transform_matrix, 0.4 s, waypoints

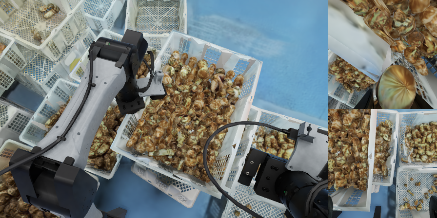R 272 -191 687, 47 0 -88, -1 -100 0, 98. L 350 166 535, -2 0 -100, -79 -62 2, 34. Camera 160 3 1119, 34 11 -93, 33 -94 1
right matrix: 0.885 -0.008 0.466 0.272 -0.007 -1.000 -0.004 -0.191 0.466 0.000 -0.885 0.687; gripper: 0.098
left matrix: 0.619 -0.785 -0.021 0.350 -0.785 -0.619 0.001 0.166 -0.014 0.016 -1.000 0.535; gripper: 0.034

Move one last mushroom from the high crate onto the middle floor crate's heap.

right matrix: 0.885 -0.009 0.466 0.273 -0.008 -1.000 -0.004 -0.191 0.466 0.000 -0.885 0.687
left matrix: 0.741 -0.671 -0.001 0.352 -0.671 -0.741 0.001 0.260 -0.001 0.000 -1.000 0.519; gripper: 0.031
